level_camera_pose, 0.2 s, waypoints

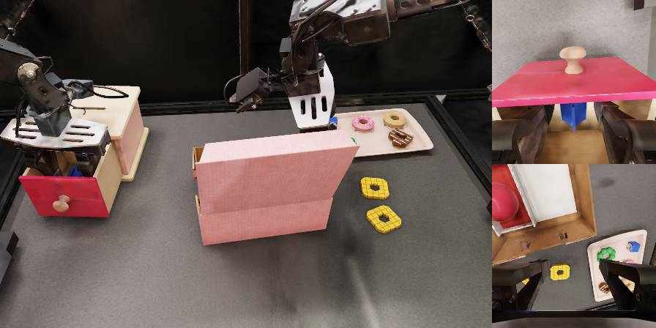R 124 419 516, 24 96 17, 5 -18 98, 62. L -282 474 464, 0 100 10, -100 -1 9, 45. Camera 530, 0 69 73, 100 0 0
R531605379524596517505482598062 L429618366500600510400499509045

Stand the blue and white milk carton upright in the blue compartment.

R533605383524595521487482597063 L430618366500600510400499509046
